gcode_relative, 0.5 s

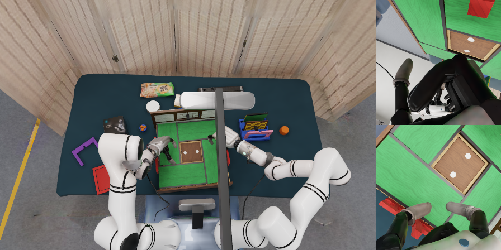R 374 -106 160, -4 30 -95, 71 68 18, 22, tips 14 96 117, 4 119 150, -8 77 94, -25 82 77, -43 75 77. L 337 87 158, -30 -76 -58, 92 -6 -39, 86, tips 27 77 136, 42 151 144, 34 76 79, 51 74 70, 61 80 51. Camera 15 45 1238, 40 -2 -92, -3 -100 1

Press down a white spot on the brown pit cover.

T1 G91 G1 X-15.6 Y41.8 Z-17.1 A-6.0 B-24.7 C19.2 S29.0
T2 G91 G1 X-6.4 Y-36.9 Z-51.7 A15.7 B7.9 C-4.7 S92.0
